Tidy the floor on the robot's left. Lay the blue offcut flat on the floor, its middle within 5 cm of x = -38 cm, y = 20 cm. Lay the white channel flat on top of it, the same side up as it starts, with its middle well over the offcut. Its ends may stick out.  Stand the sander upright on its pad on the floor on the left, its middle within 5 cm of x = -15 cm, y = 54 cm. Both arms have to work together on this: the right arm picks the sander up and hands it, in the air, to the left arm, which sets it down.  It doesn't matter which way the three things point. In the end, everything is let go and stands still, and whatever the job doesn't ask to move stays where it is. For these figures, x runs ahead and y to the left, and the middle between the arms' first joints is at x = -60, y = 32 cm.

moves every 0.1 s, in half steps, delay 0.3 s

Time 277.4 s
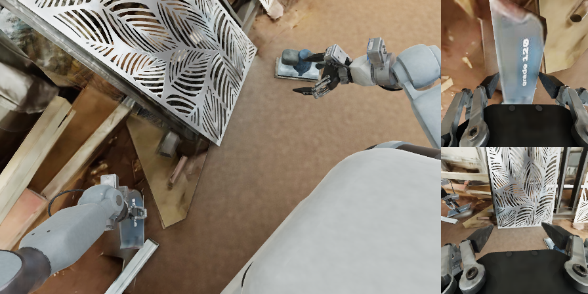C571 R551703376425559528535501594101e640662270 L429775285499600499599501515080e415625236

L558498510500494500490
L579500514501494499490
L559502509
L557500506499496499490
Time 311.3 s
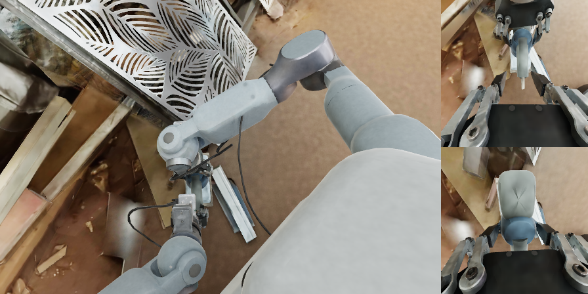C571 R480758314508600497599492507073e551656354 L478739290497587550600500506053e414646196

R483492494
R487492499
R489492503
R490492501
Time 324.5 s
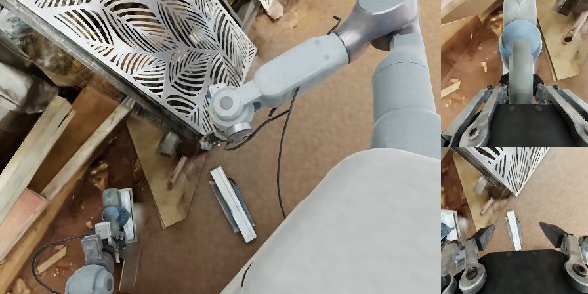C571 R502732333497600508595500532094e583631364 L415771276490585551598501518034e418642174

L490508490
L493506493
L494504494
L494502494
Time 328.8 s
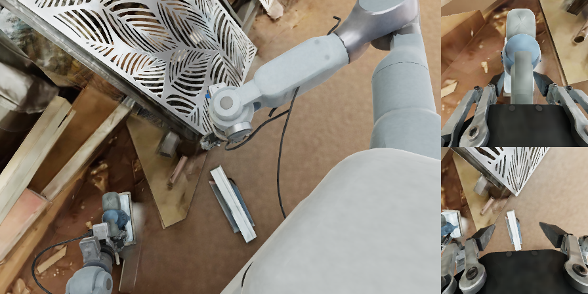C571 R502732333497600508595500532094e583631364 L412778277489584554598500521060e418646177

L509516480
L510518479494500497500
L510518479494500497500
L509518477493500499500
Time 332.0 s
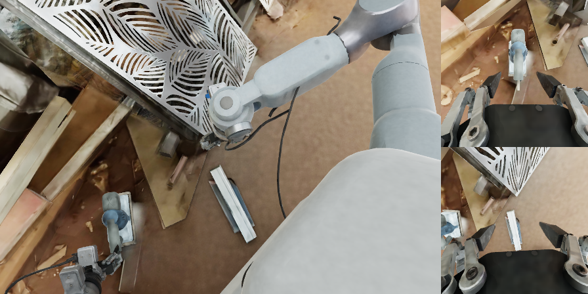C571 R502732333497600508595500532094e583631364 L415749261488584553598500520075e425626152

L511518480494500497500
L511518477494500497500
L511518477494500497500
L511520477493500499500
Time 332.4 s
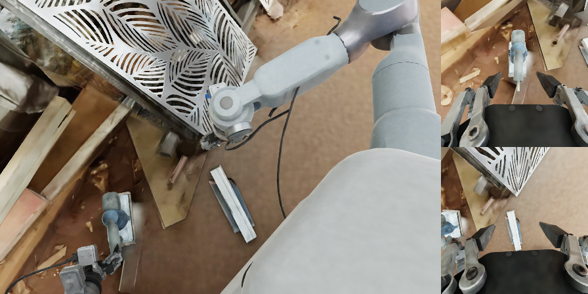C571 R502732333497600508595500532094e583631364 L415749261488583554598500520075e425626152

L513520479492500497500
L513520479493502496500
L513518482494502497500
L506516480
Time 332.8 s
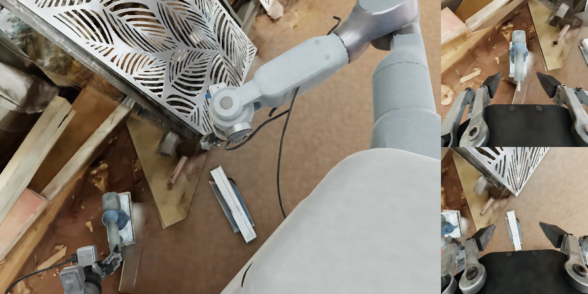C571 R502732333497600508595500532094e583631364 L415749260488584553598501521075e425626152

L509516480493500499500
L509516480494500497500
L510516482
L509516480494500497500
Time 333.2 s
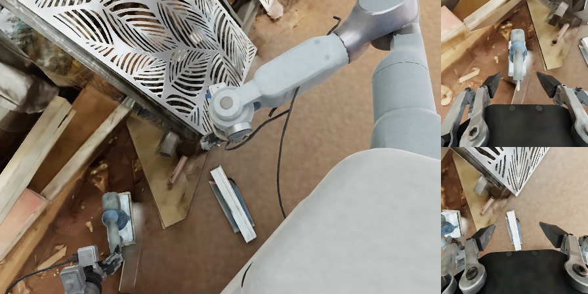C571 R502732333497600508595500532094e583631364 L415749260489584553598500520075e425626152

L507518479493500499500
L507518479493500499500
L507518479493500499500
L509516480494500497500
L509516480494500497500
L509516480493500499500
L507518479493500499500
L509516480
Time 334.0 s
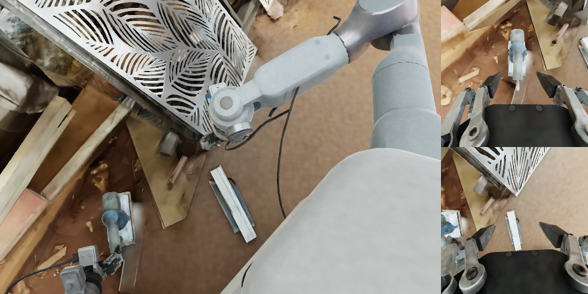C571 R502732333497600508595500532094e583631364 L416749261489584554598500520075e425626152

L510516482
L510516482
L509516480
L509516480
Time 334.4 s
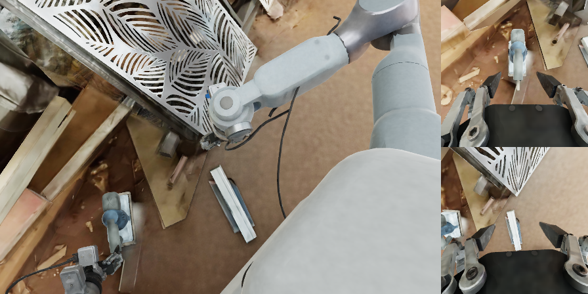C571 R502732333497600508595500532094e583631364 L415749260489584553598500520075e425626152

L510516482
L509518480
L509518480
L509516480
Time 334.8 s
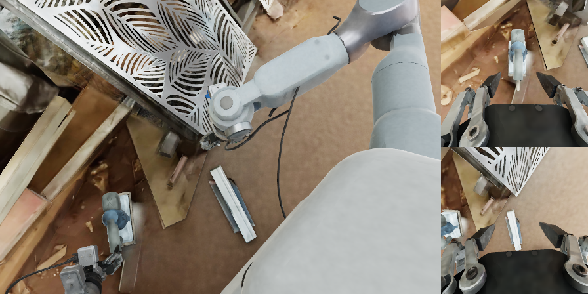C571 R502732333497600508595500532094e583631364 L415749260489584553598500520075e425626152

L509516480
L510516482
L509518480
L509518480
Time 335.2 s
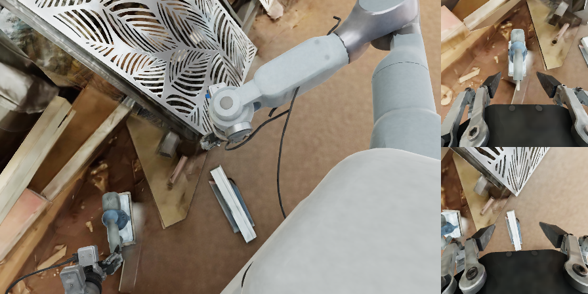C571 R502732333497600508595500532094e583631364 L415749260489584553598500520075e425626152

done
